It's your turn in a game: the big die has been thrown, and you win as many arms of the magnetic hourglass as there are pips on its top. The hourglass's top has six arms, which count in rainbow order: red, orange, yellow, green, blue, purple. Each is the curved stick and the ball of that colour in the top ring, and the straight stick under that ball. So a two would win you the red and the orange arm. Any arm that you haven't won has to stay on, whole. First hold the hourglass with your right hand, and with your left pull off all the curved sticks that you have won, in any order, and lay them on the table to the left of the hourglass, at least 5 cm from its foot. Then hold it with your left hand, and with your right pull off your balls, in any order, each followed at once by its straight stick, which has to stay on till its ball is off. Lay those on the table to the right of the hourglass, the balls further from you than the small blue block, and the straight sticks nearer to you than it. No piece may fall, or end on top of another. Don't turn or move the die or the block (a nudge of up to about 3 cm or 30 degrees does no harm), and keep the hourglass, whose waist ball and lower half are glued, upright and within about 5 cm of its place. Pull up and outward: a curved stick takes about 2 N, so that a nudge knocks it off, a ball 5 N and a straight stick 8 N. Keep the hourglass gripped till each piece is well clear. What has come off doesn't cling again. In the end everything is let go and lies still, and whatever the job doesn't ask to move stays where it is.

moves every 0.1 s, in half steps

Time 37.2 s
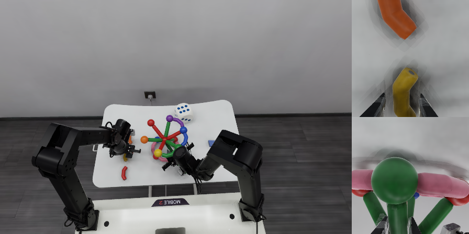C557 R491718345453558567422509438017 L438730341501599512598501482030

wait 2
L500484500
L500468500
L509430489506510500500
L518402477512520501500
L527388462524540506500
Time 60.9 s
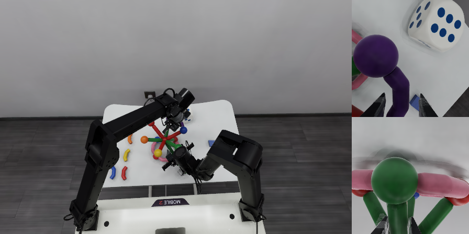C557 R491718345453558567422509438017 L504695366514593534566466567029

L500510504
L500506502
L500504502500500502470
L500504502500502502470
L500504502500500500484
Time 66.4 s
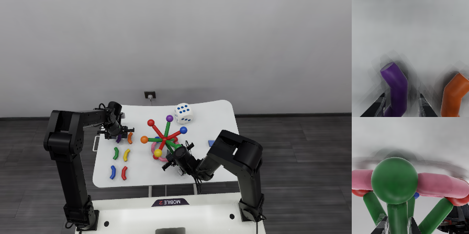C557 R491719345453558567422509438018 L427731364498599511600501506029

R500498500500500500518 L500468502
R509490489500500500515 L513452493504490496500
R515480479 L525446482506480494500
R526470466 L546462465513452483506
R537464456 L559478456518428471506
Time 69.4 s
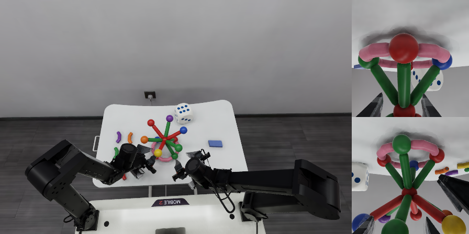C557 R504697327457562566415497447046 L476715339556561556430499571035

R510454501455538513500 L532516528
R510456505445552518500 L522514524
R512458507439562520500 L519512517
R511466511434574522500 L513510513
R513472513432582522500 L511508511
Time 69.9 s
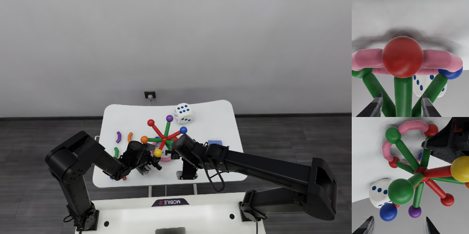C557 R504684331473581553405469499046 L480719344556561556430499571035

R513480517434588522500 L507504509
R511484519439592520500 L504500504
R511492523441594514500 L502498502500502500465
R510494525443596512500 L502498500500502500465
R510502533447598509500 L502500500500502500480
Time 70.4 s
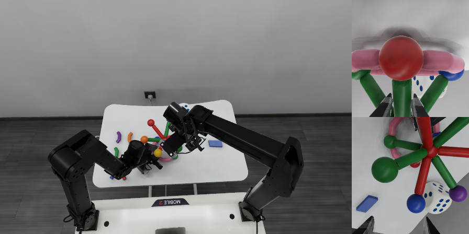C557 R505679341491596527439473574046 L481719344556561556430499571017

R507506539450598505500 L502500500500500500484
R507516547456590501500 L502498500500500500484
R509520549462580499500 L502500500500500500484
R505520538472556500500
R504516526480536501500
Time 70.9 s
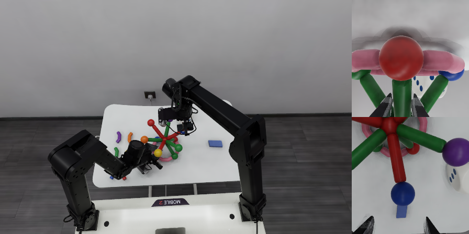C557 R507682355501600505495495600046 L481719344556561556430499571017

R500508506488516501500
R498504494492506501500
R497500488494502502500
R497500490494500502500
R497502490494500502500
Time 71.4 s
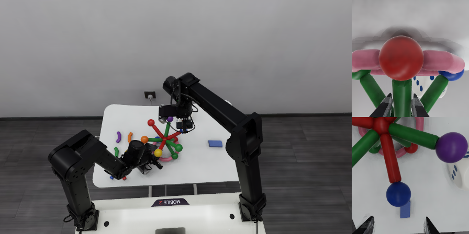C557 R507683356501600502500498600046 L481719344556561556429499571017

R497502492494500502500
R496502494
R498500496
hold
hold
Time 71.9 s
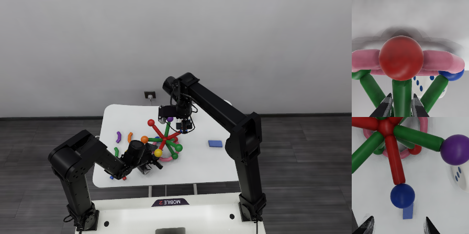C557 R507683355501600500500500600046 L481719344556561556429500571017

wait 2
R502516500
R502530500
R502544502 L500502500
R502546506 L500504498
R499540508 L500504500
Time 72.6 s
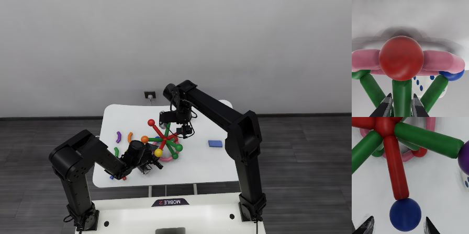C557 R507692354502600498500502600046 L481719345556560557429500571017

R497530508 L498504498
R498516506 L498504498
R500508504 L498504498
R500502504502500502460 L498504498
R500498504502500502460 L498504498
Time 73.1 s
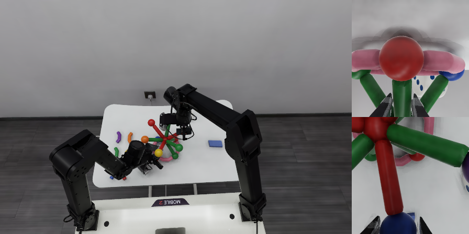C557 R507696355501600499500501600033 L481719345557560557429500571017

R500498502502500502467 L498504498
R502498502502500500467 L498504498
R502498502502500500467 L498504498
R506494502 L498504498
R508492505 L498504498
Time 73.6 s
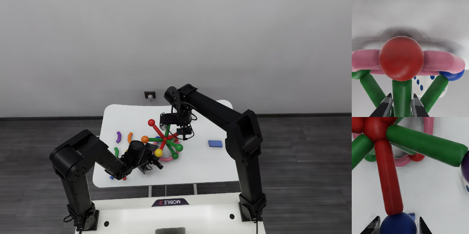C557 R507696355500600500501500600033 L482719345557560557429500571017

R514490505 L498504498
R518490505 L496504500
R522484505 L496504500
R524478508 L496504500
R522464507 L494504500
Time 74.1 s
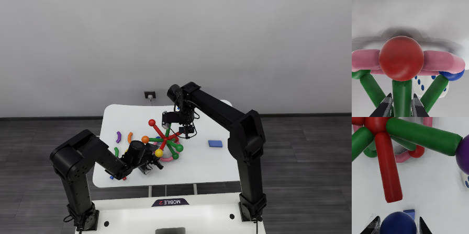C557 R510693356500600499501501600033 L482719344557560556430500571017

R510458505 L494504500
R504462498 L496500500
R504468496 L498498498
R504482496
R502492498
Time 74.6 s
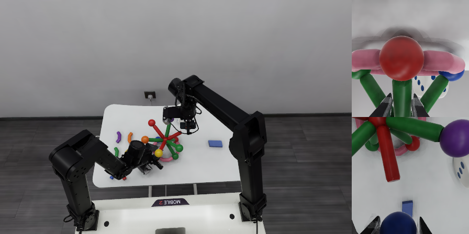C557 R511686356500600500501500600033 L482719344557560556430500571017

hold
hold
hold
hold
hold
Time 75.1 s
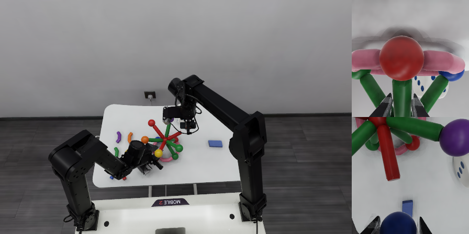C557 R511686356500600500501500600033 L482719344557561556430500571017

hold
hold
R510512507502506502490
R519524511504514504490
R534546524511538511490
R542560535519558517490
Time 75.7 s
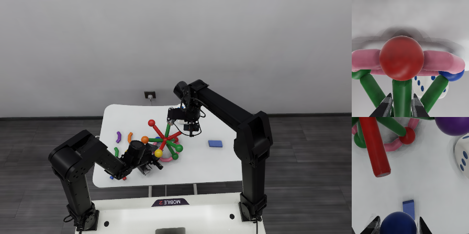C557 R516693357498600503514497599033 L482719344557561556430500571017

R543566545526578526490
R541566549530588532490
R541564553532594536490
R540564555531596540490
R544564555531592542490
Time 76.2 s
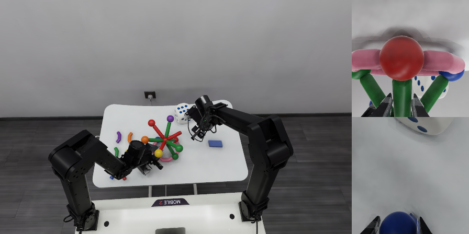C557 R529711365488595528575490565033 L482719344557561556430500571017

R546566557531588542490
R537560553526564532490
R527556544518542523490
R514544529511520513490
R505536516508508507490
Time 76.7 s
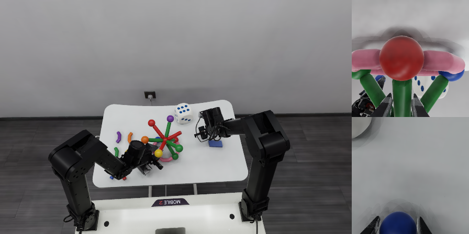C557 R538726372487589545595498531033 L482719344557561556430500571017

R499522512506502504490
R497512508
R498504506504500502514
R498502504502500502512
R498502502502502502510
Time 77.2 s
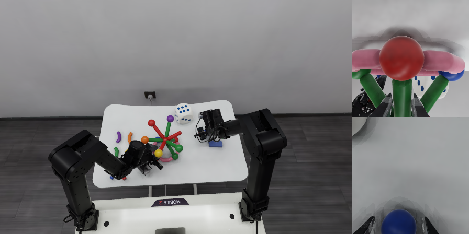C557 R537728373486588546595499531044 L482719344557561556430500571017

hold
hold
hold
hold
hold
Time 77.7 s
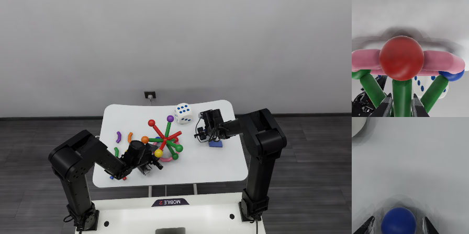C557 R537728373486587547595499530044 L482719344557561556430500571017

hold
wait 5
R500486500
R500470502
R494438498500496500500
R488416495498492498500
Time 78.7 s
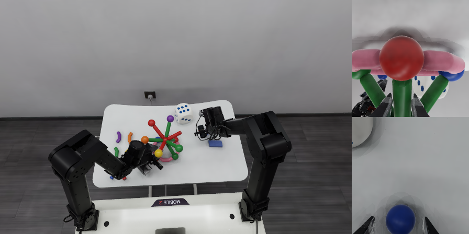C557 R537721373486587547595499530044 L482719344557561556430500571017

R463408480493470487486
R444412464486450477486
R435422452482426467491
R439430450481414461500
R441440448479404460500
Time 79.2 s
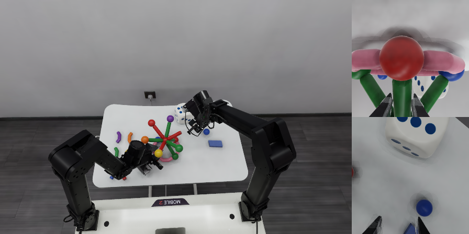C557 R522700368484594532568487572030 L482719344557561556430500571017

R443450448477402460500
R444460444476400464500
R444464444476400466500
R439470446478408472500
R440474444478414474500
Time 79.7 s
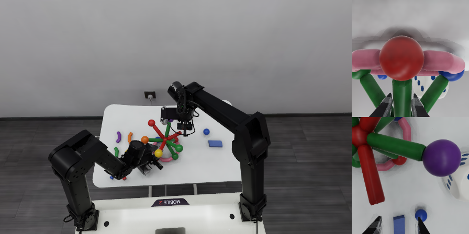C557 R505690359493599508498492600030 L482719344557561556430500571017

R455482453483440483500
R472488462487464487500
R491494479492484493500
R503496490496494496500
R507496492
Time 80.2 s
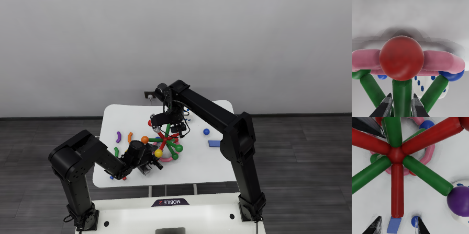C557 R499689354498600501476499597030 L482719344557561556430500571017

R504496494
R504496494
R504496494
R504498496
hold
hold
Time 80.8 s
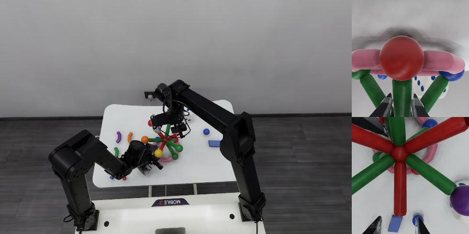C557 R499689353499600500475500597030 L482719344557561556430500571017

hold
R502512498
R502526498
R500540500 L500502500
R498544502 L500504500
R498538504 L500504500
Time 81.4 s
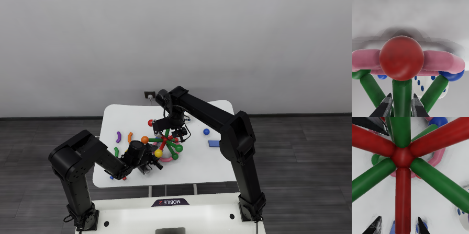C557 R500697352501600499475501597030 L481719344557560556430500571017

R496530504 L500504500
R496518506 L500504500
R498510504
R498504502502500502470 L500504500
R500504502500500500470
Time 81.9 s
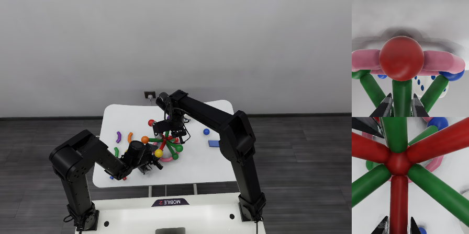C557 R500700353500600500475500597017 L482719344557560556430500571017

R500500500500500502483
R500500500500500502484
R500500500500500502484
R502498500
R506496500
R508494501
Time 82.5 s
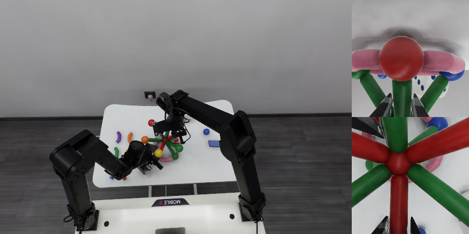C557 R500700353499600500475499597017 L482719344557560556430500571017

R510492501
R512490501
R514488503 L498504498
R518484503 L498504498
R520482505 L496504498
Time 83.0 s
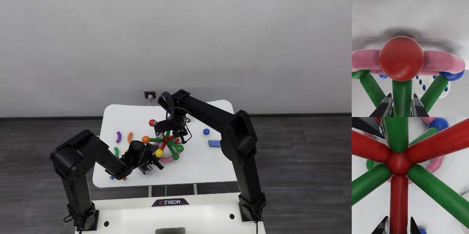C557 R501700352498600498474501597017 L483719344558560556431500572017

R520474505 L494504500
R518468507 L494504500
R517454509 L494504502
R516444507 L492508499
R512448503 L492506499
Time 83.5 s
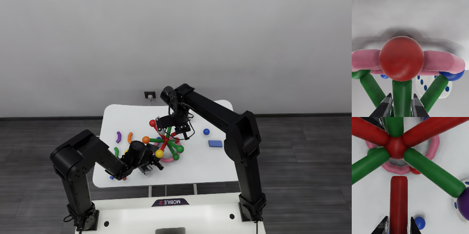C557 R503693354498600500475499597017 L483719344558560555431500572017

R504472498 L496496502
R504488496 L496498502
R502494500
hold
hold
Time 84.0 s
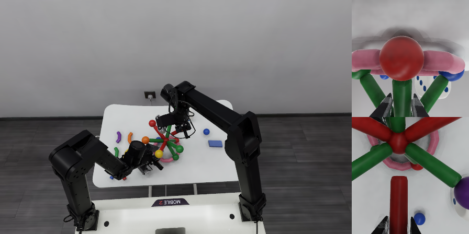C557 R504691354499600500475500597017 L482719344558560555431500572017

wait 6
R510506497502506500490
R522514493504514500490 L500498500
R539524491510532503490
R547532491516548505490
R549536493522564507490
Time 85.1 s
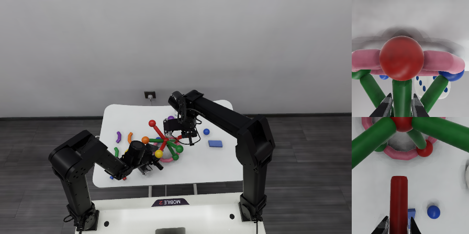C557 R512696350500600505495495600017 L482719344557561555430500572017

R544538495525574512490
R540538495527584516490
R538540495529592522490
R539542493530598528490
R539544493532600532490
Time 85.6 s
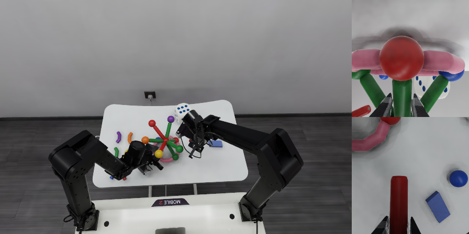C557 R524707344498597526559480579017 L482719344557561555430500572017

R537546492532600536490
R535548492533600540490
R533552488531594544490
R535558486531588546490
R524554494524562536490
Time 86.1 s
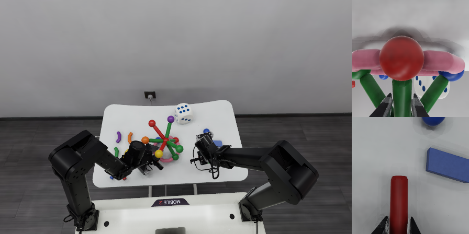C557 R535722337499589546598492518017 L482719344557561556430500572017

R512548501518540523490
R501536508513520513490
R499530508510510507490
R497516512508504505490
R499508508506502502490
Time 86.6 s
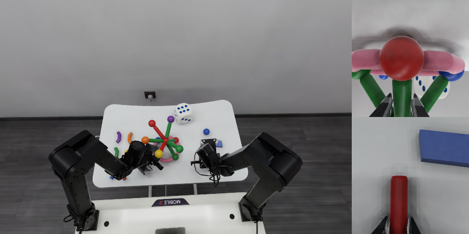C557 R535730337498586551600499506017 L482719344557561556430500572017

R500502506504502502514
R502502504502502500512
R502502504502502500509
hold
hold
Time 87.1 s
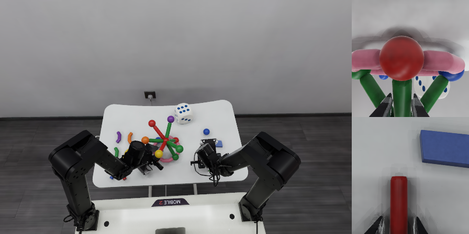C557 R535730337498586551600499506027 L482719344557561556430500572017

hold
hold
hold
hold
hold
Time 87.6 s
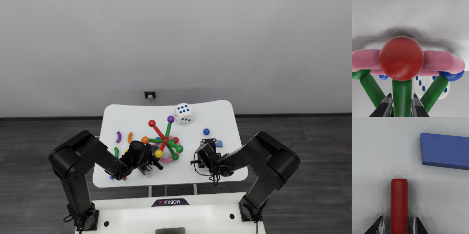C557 R535730338498585552600499506027 L482719344557561556430500572017

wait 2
R500484500
R502470498
R495436510498500500519
R493412518496498500519
R480394533490492503511
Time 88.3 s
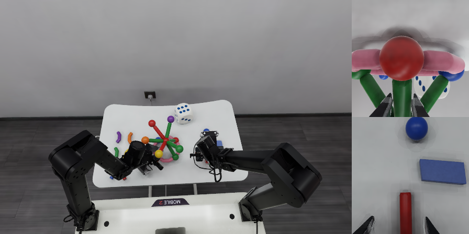C557 R534715342496585553600501505045 L482719344557561556430500572017

R470394536484486505500
R453402539482480507500
R445414538479478509500
R435430538477476509500
R427438537479476511500
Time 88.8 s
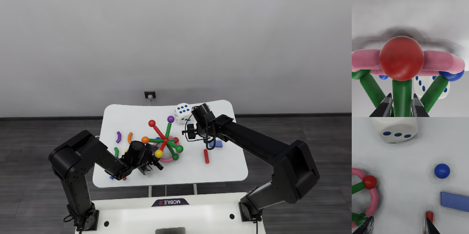C557 R521693355484589542598509517046 L482719344557561556430500572017

R415450536481478511500
R407458536483480511500
R406470534485484511500
R404476530487486509500
R429486519492490505500
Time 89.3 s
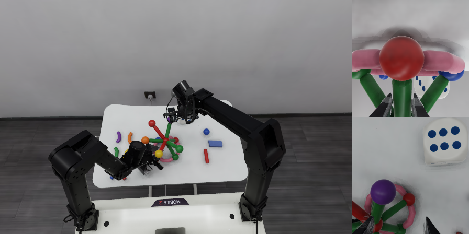C557 R500685367474591532595517527046 L482719344557561556430500572017

R451490509494494504500
R478494501494496504500
R488494495
R495496492
R494494496
